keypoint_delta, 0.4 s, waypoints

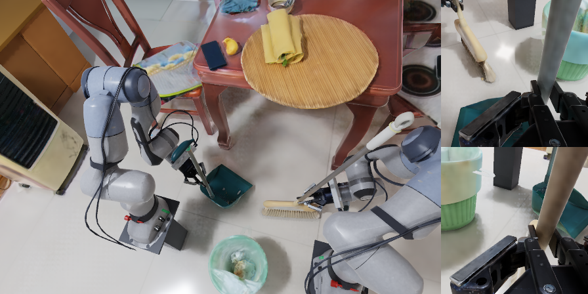R 187 1270 413, -96 29 -4, -8 -13 99, 19. L -250 1188 490, 66 52 -55, -64 0 -77, 19. Camera 1498, -13 86 50, 99 15 0

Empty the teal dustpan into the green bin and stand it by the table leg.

R507502537496495548504501510 L500500500512500514488500486
